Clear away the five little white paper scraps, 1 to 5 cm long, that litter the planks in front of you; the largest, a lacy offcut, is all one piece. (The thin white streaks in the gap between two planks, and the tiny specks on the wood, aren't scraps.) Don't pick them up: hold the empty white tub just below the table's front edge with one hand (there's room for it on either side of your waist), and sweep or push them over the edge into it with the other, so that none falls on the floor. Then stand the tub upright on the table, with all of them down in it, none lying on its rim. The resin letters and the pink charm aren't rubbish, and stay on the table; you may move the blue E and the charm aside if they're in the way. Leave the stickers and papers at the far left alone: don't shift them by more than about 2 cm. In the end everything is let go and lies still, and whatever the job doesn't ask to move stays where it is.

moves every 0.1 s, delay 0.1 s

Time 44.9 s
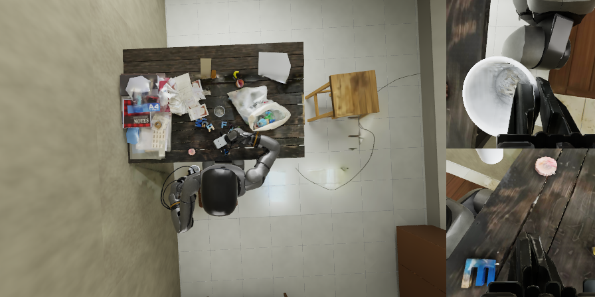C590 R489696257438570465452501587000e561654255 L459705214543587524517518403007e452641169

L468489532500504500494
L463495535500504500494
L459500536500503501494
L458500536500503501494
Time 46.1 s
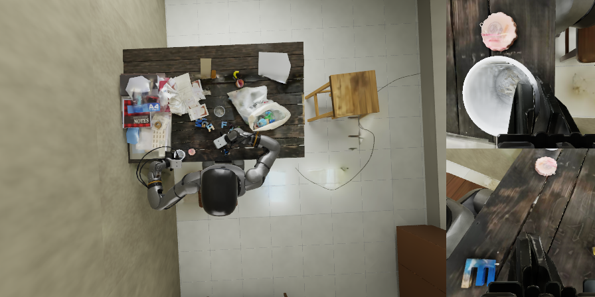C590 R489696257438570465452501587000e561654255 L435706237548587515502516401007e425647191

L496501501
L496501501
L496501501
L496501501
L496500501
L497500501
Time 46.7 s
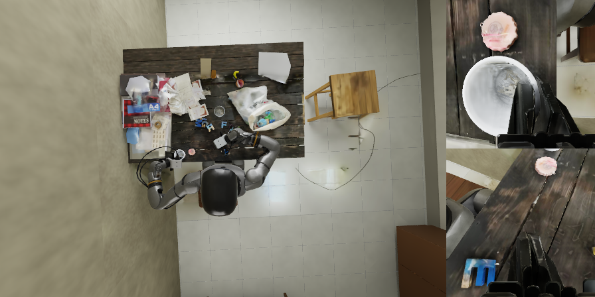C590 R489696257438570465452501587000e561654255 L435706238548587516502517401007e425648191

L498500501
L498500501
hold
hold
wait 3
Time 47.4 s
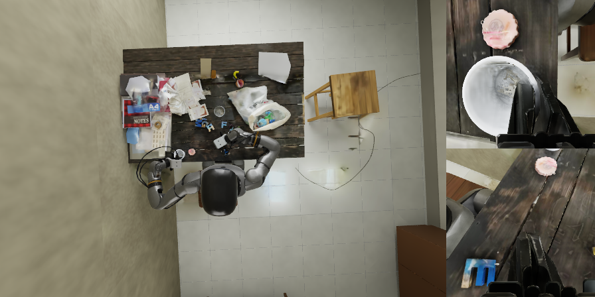C590 R489696257438570465452501587000e561654255 L435706238547587516502517401007e425648191

hold
L500500500500501500520
L500500500500501500520
L502499500501501499514
L503498501
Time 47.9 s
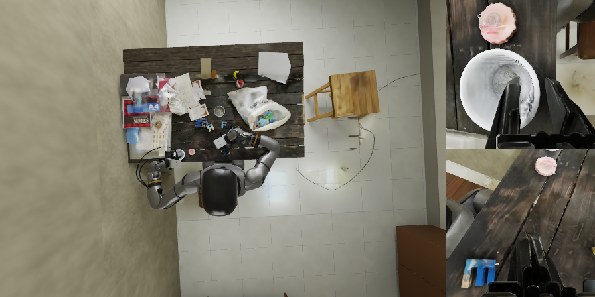C590 R489696257438570465452501587000e561654255 L433707237545588515503516401024e425648192

L503499501
L502499501
hold
hold
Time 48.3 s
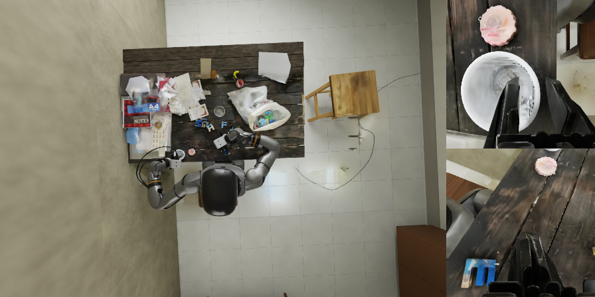C590 R489696257438570465452501588000e561654255 L434706237546587515502516401025e425648192

hold
L496491499
L490483497
L481475497
L476471500
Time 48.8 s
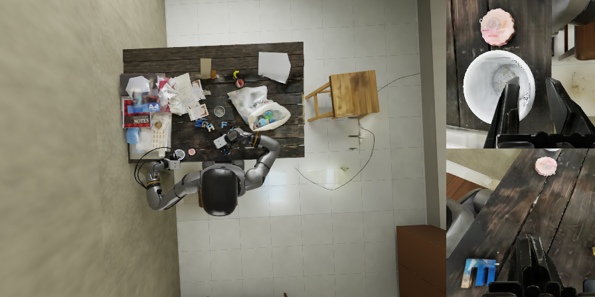C590 R489696257438570465452501588000e561654255 L432703236547587515502516401025e424646191

L469468502
L464466502
L474476502e494485513
L487488501e497488507
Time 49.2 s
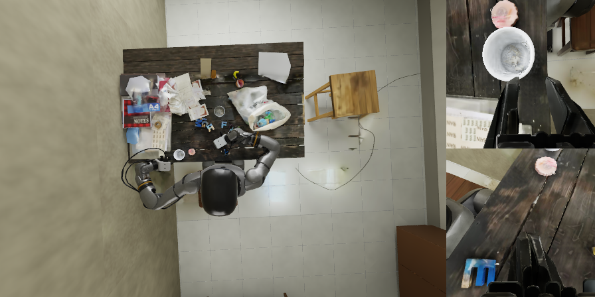C590 R489696257438570465452501588000e561654255 L423693236547587514501516401025e423642194

L496496501
L498498503
L498499502
L498499501
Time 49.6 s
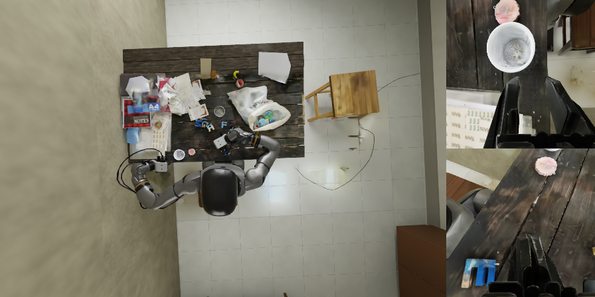C590 R489696257438570465452501588000e561654255 L421691236547587515501517401025e422639196

L498499501
hold
hold
hold
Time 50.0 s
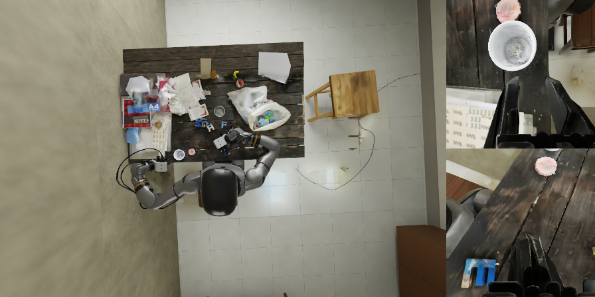C590 R489696257438570465452501588000e561654255 L421691236547587516501517401025e422639196

hold
hold
hold
hold
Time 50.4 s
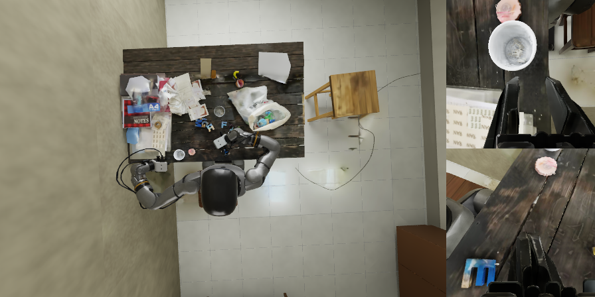C590 R489696257438570465452501588000e561654255 L421691236547587516501517401025e422639196

hold
hold
hold
hold
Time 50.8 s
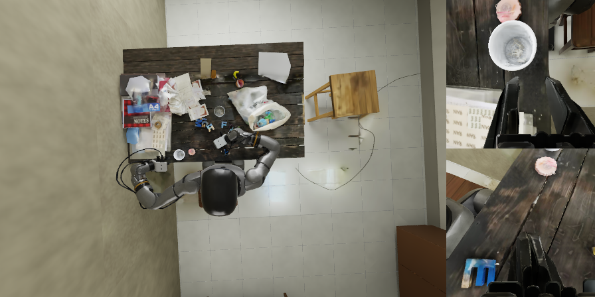C590 R489696257438570465452501588000e561654255 L421691236547587516501517401025e422639196

hold
hold
hold
hold
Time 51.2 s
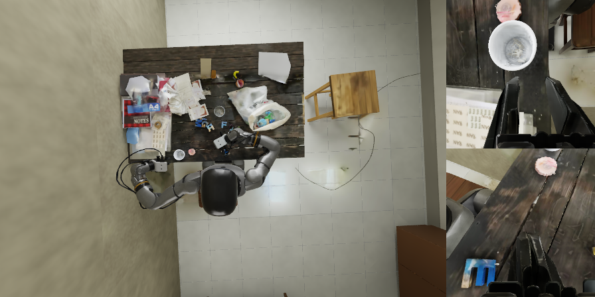C590 R489696257438570465452501588000e561654255 L421691236547587516501517401025e422639196

done
